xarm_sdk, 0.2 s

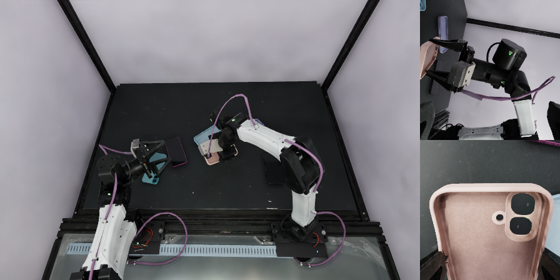R 298 -1 89, 5 32 -95, 88 43 20, 76. L 220 184 233, 57 -82 -4, 14 5 99, 93. Camera -156 -1 940, 52 3 -86, 1 -100 -3
right.set_servo_cartesian([297.5, -1.4, 89.3, 168.3, -15.0, 119.2])
right.set_gripper_position(689)
left.set_servo_cartesian([220.5, 184.0, 232.8, 92.3, 8.6, 35.3])
left.set_gripper_position(843)

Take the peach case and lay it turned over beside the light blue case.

right.set_servo_cartesian([292.1, -8.0, 78.2, 171.0, -10.7, 124.2])
right.set_gripper_position(634)
left.set_servo_cartesian([220.5, 184.0, 232.6, 92.3, 8.6, 35.3])
left.set_gripper_position(850)
